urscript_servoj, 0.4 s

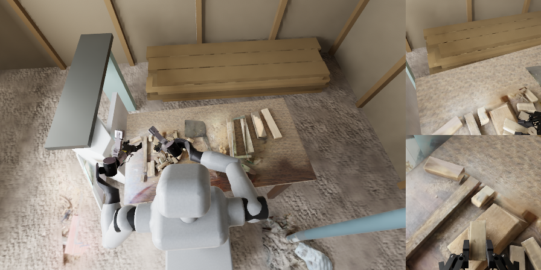R joints 53 -4 -80 -63 70 34 -26, 498 208 68, 51 49 -71, 69 -72 -1, 22. L joints 10 29 -18 -115 -15 53 -29, 466 327 168, 79 -23 -57, -28 -96 0, 71. Camera -127 -40 1279, 49 -3 -87, -8 -100 -1
servoj([0.9289, -0.0622, -1.3895, -1.0955, 1.2262, 0.6015, -0.4564]) # right
rq_move(177) # right
servoj([0.1705, 0.4991, -0.3132, -2.0112, -0.2635, 0.9287, -0.5057]) # left
rq_move(0) # left

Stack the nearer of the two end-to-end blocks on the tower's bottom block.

servoj([0.9343, -0.0758, -1.4101, -1.0651, 1.2122, 0.5888, -0.4303]) # right
rq_move(195) # right
